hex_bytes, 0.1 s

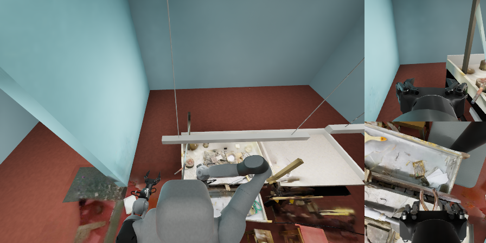R 119 1246 376, 2 100 4, -95 4 -30, 51. L -263 1135 456, 14 26 96, 99 -1 -14, 89. Camera 1300, -2 75 66, 100 3 0

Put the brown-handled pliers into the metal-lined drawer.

9807B58427FE7E4872E35800800800800800800000
